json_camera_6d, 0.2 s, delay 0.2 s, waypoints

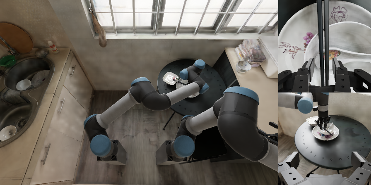R 690 190 745, -38 -45 81, 90 -37 21, 85. L 452 -66 1251, 0 50 86, 48 -76 44, 30. Camera 1828, 0 -50 -87
{"right": {"position": [0.690, 0.190, 0.745], "rotation": [-0.203, -0.811, -0.549, 0.903, -0.372, 0.214], "gripper": 0.085}, "left": {"position": [0.452, -0.066, 1.251], "rotation": [-0.877, -0.414, 0.244, 0.481, -0.758, 0.441], "gripper": 0.030}}

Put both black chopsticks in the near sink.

{"right": {"position": [0.691, 0.190, 0.746], "rotation": [-0.201, -0.809, -0.552, 0.902, -0.372, 0.217], "gripper": 0.085}, "left": {"position": [0.452, -0.065, 1.253], "rotation": [-0.877, -0.413, 0.244, 0.480, -0.758, 0.441], "gripper": 0.000}}
